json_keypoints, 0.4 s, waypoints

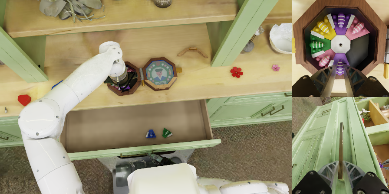R 213 -1 66, 63 75 -19, 29 0 96, 9. L 523 91 239, 9 -6 -99, 5 -100 6, 12. Camera 89 35 1233, 34 -4 -94, -11 -99 0
{"right": {"points": [137.0, -91.0, 89.1, 208.5, -1.0, 51.8, 217.1, -1.0, 79.7]}, "left": {"points": [511.5, 97.8, 358.1, 523.7, 74.9, 239.8, 522.0, 107.3, 237.9]}}

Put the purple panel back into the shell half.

{"right": {"points": [135.7, -90.5, 89.7, 208.2, 0.0, 57.2, 214.1, 0.0, 76.3]}, "left": {"points": [507.0, 95.9, 345.4, 517.9, 78.1, 226.8, 516.8, 98.0, 225.4]}}
